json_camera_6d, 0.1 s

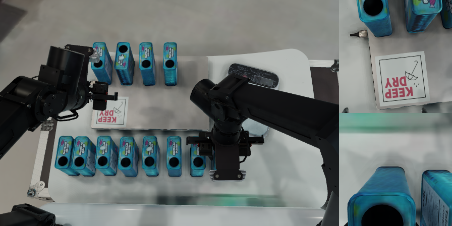R 127 105 804, 4 59 80, -100 -1 5, 44. L -187 -47 767, 9 -11 99, 99 11 -7, 51. Camera 872, -4 -36 -93
{"right": {"position": [0.127, 0.105, 0.804], "rotation": [-0.036, 0.805, -0.593, -0.999, -0.007, 0.051], "gripper": 0.044}, "left": {"position": [-0.187, -0.047, 0.767], "rotation": [0.097, -0.988, -0.123, 0.992, 0.106, -0.073], "gripper": 0.051}}

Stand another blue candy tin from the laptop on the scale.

{"right": {"position": [0.125, 0.097, 0.782], "rotation": [-0.043, 0.803, -0.594, -0.998, -0.014, 0.054], "gripper": 0.044}, "left": {"position": [-0.188, -0.047, 0.767], "rotation": [0.098, -0.988, -0.122, 0.992, 0.107, -0.073], "gripper": 0.051}}
